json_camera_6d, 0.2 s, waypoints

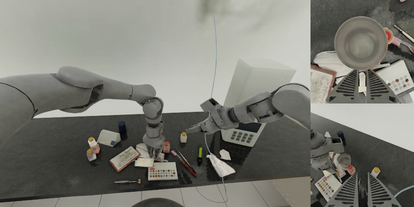R 185 137 659, -43 38 82, 77 -31 55, 25. L -9 304 720, -1 87 49, 90 23 -38, 19. Base. Camera 650, 1 -86 -50
{"right": {"position": [0.185, 0.137, 0.659], "rotation": [-0.467, -0.869, 0.163, 0.773, -0.311, 0.553], "gripper": 0.025}, "left": {"position": [-0.009, 0.304, 0.720], "rotation": [0.446, -0.440, 0.780, 0.895, 0.227, -0.384], "gripper": 0.019}, "base": [0.000, 0.000, 0.000]}

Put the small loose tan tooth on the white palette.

{"right": {"position": [0.185, 0.137, 0.659], "rotation": [-0.467, -0.869, 0.163, 0.772, -0.311, 0.553], "gripper": 0.025}, "left": {"position": [-0.008, 0.305, 0.722], "rotation": [0.445, -0.442, 0.779, 0.895, 0.226, -0.384], "gripper": 0.019}, "base": [0.000, 0.000, 0.000]}
